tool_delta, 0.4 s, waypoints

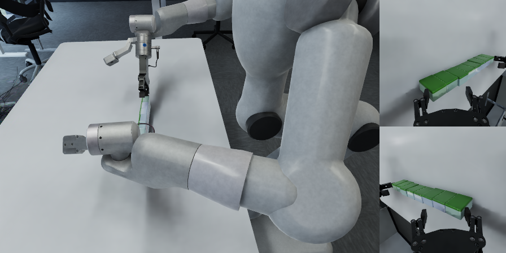R -166 516 762, 1 75 -66, 1 66 75, 71. L -153 515 507, -6 75 66, -8 -66 75, 71. Camera 587, 0 66 75, 100 0 0

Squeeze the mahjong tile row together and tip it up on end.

R507496501501499500500 L506505502498499500500
